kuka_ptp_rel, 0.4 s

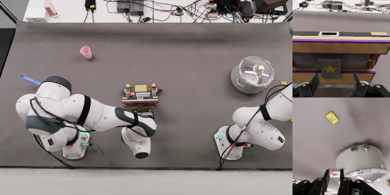R joints -44 45 -31 -71 49 78 47, 412 -1015 200, 29 60 -75, -85 52 9, 24. L joints -62 15 -34 -135 71 108 -149, 152 61 143, 83 1 -56, 4 -100 4, 69. Camera -154 26 1214, 34 1 -94, 1 -100 -1

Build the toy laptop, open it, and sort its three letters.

R: PTP_REL {A1 4.47, A2 -1.60, A3 0.13, A4 0.08, A5 -2.71, A6 -1.33, A7 2.57}
R: GRIP(0.1)
L: PTP_REL {A1 0.05, A2 -6.77, A3 -1.25, A4 -0.07, A5 -4.65, A6 -0.28, A7 3.42}
L: GRIP(68.3)
